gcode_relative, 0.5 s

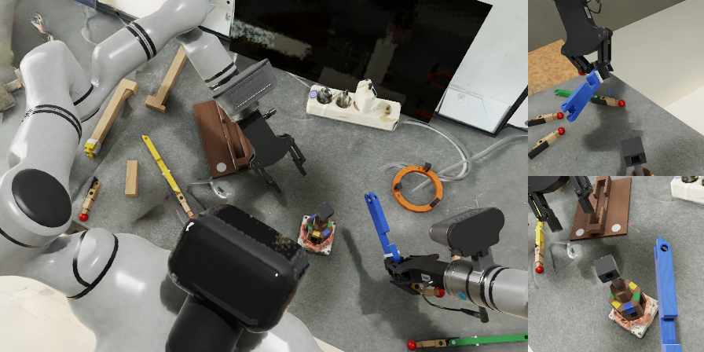R 265 -166 193, 8 52 -85, 77 -58 -28, 12. L 305 67 206, -23 -75 -62, -87 44 -23, 47. Camera 2 -65 1013, 32 19 -93, 51 -86 0

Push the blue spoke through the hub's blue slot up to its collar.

T1 G91 G1 X-6.7 Y-27.3 Z-50.7 A-12.9 B-3.5 C10.1 S0.0
T2 G91 G1 X-2.6 Y-59.0 Z-15.3 A10.6 B8.5 C6.7 S48.1
